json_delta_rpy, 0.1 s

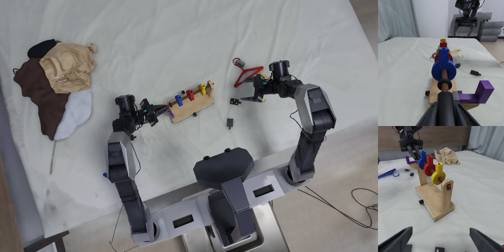R 394 -258 212, 35 68 -64, 89 -46 0, 73. L 442 108 197, 12 -82 -56, -99 -14 -1, 20. Camera 173 82 1302, 14 -5 -99, -34 -94 0

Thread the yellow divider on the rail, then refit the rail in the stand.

{"right": {"grip": 0.79}, "left": {"position": {"x": 0.8, "y": -0.1, "z": -4.7}, "rotation": {"roll": -1.1, "pitch": -0.3, "yaw": -0.4}, "grip": 0.00}}
